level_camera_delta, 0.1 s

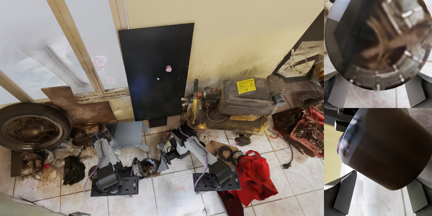R -9 1336 256, -89 19 -41, -3 88 48, 87. L -105 1357 245, 92 32 23, 25 -2 -97, 87. Camera 1413, 1 89 46, 100 -1 0

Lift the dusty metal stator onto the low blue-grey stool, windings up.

R484470500519492518500 L509461505496490486500
